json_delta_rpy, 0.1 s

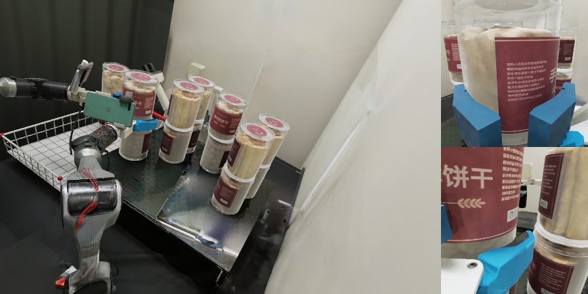R 440 -19 333, 97 25 -5, 25 -97 3, 109. L 421 -6 386, 48 -87 12, -87 -49 1, 119. Camera -252 -529 800, 84 21 -51, 39 -87 29

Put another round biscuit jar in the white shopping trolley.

{"right": {"rotation": {"roll": -0.2, "pitch": 0.0, "yaw": 0.0}, "grip": 0.71}, "left": {"position": {"x": -0.4, "y": 0.4, "z": 0.2}, "grip": 1.00}}
